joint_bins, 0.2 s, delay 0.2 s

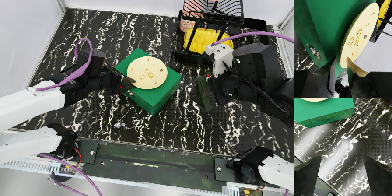R joints 42 51 50 -42 0 0, 190 -134 183, 54 49 -68, 67 -74 0, 80. L joints -29 59 27 -8 6 -86, 242 113 108, 63 -46 -63, 51 -37 78, 18. Camera -121 8 679, 47 6 -88, 12 -99 0

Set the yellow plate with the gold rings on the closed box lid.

129 128 128 128 128 128 244 130 115 130 112 129 129 122
